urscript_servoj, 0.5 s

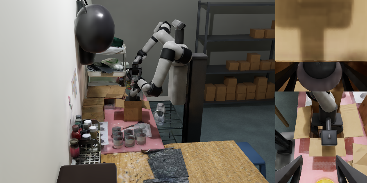R joints -43 103 -76 -112 31 -34 -51, 246 -264 241, 6 76 -64, 100 -8 0, 50. L joints -23 10 -77 -102 -18 70 -43, 280 -132 52, -2 -25 -97, -100 7 1, 65. Camera 453 1796 897, -10 -93 -34, -99 11 0
servoj([-0.7549, 1.8007, -1.3286, -1.9557, 0.5496, -0.5874, -0.8842]) # right
rq_move(112) # right
servoj([-0.4061, 0.1719, -1.3406, -1.7716, -0.3199, 1.2202, -0.7456]) # left
rq_move(70) # left

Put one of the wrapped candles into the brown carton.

rq_move(113) # right
servoj([-0.5555, 0.2170, -1.3373, -1.9950, -0.2582, 1.3939, -0.8300]) # left
rq_move(72) # left
